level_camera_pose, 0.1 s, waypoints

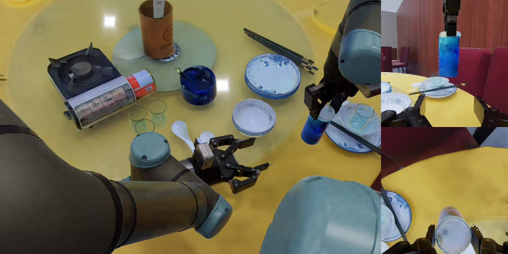R 306 644 530, -1 100 -1, -91 -1 -41, 50. L 173 753 483, 92 8 38, 38 0 -93, 68. Camera 881, 2 80 60, 100 -2 0
R576661382499600499409499459050 L543688371592508538538500407068

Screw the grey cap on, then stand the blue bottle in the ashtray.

R576661383499600499409499459010 L543689370592510538538500407068
